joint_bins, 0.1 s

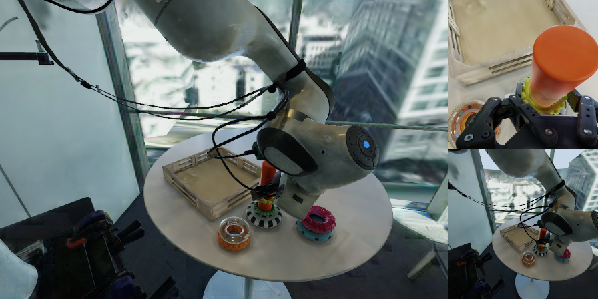R joints -14 40 -14 -103 59 117 45, 604 -139 88, 19 63 -75, 95 -31 -2, 65. Camera 207 -444 489, 55 69 -47, 78 -62 0

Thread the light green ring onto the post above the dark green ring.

128 129 128 127 129 129 126 102
